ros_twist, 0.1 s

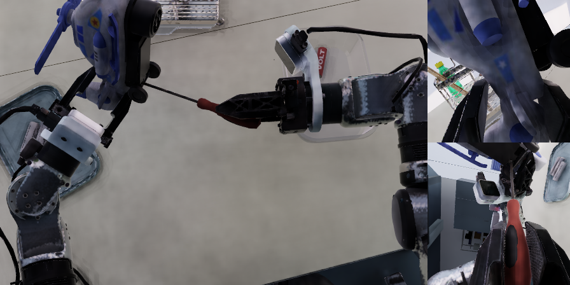R 310 -16 157, 18 98 -6, 20 -10 -97, 18. L 388 104 144, 69 -71 15, -60 -68 -42, 40. Camera 87 50 700, 33 -7 -94, -22 -98 0

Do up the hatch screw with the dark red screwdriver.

right_twist: {linear: {x: -0.023, y: -0.038, z: -0.003}, angular: {x: 0.14, y: 0.19, z: 0.02}}
right_gripper: {position: 0.000}
left_twist: {linear: {x: 0.003, y: 0.002, z: 0.000}, angular: {x: 0.00, y: -0.01, z: 0.05}}
left_gripper: {position: 0.000}
